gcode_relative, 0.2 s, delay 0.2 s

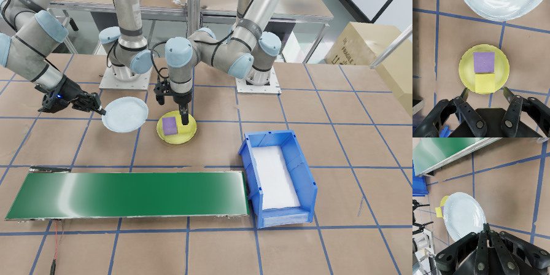R 360 -365 119, 0 47 -88, 0 -88 -47, 3. L 356 -36 97, 0 0 -100, -99 -15 0, 88. Camera 811 13 702, -50 6 -86, 2 100 6

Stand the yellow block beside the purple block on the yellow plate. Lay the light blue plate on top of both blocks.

T1 G91 G1 X-0.2 Y-0.1 Z-0.4 A0.0 B0.0 C0.0 S0.0
T2 G91 G1 X1.7 Y26.8 Z29.6 A0.0 B0.0 C0.0 S87.4
